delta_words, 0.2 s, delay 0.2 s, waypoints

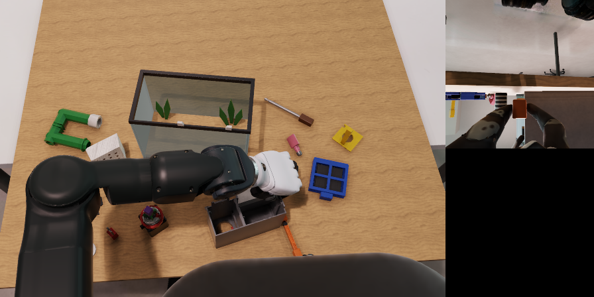R 154 849 185, -26 49 83, -95 0 -30, 13, tips 11 99 172, 12 134 181, -3 97 122, -22 100 124, -41 101 123. L 111 783 289, 0 100 1, 95 0 32, 2, tips -10 104 172, -10 130 183, 4 98 123, 23 100 124, 41 103 123. Camera 886, 0 89 45, 100 0 0

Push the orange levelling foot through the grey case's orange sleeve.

R left 2 away 8 tipright 1 close 13t500500500l500500500 L left 1 down 3 tipnear 1 close 2t500500500i500500500l500500500
